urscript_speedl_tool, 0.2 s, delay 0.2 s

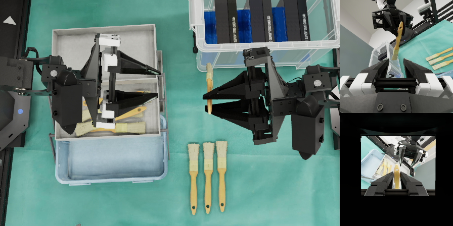R 55 509 112, -97 22 -7, -20 -63 75, 13. L -42 523 148, 98 22 -1, -13 54 -83, 35. Camera 799, -2 98 18, 100 2 0

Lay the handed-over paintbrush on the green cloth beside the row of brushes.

speedl(in_tool([-0.003, -0.130, -0.008, 0.63, -0.27, -0.20]), a=5) # right
rq_move(255) # right
speedl(in_tool([-0.030, 0.021, -0.053, -0.25, -0.56, -0.36]), a=5) # left
rq_move(111) # left
